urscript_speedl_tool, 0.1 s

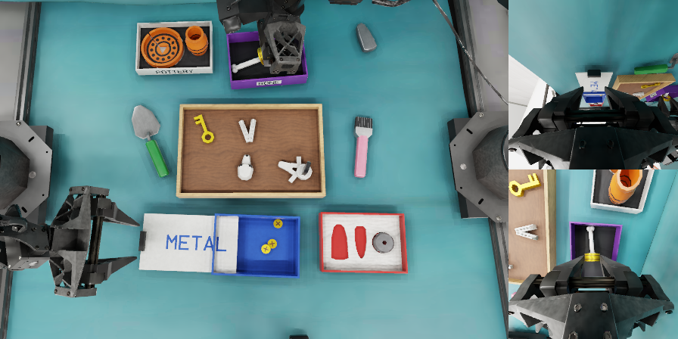R 21 630 355, -27 96 -7, -14 3 99, 32. L -206 586 1, 50 87 -3, 4 1 100, 47. Camera 673, 0 98 20, 100 0 0

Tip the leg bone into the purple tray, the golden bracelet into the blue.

speedl(in_tool([0.001, 0.000, 0.000, -0.01, -0.64, 0.01]), a=5) # right
rq_move(255) # right
speedl(in_tool([0.000, 0.000, 0.000, 0.00, 0.00, 0.00]), a=5) # left
rq_move(65) # left
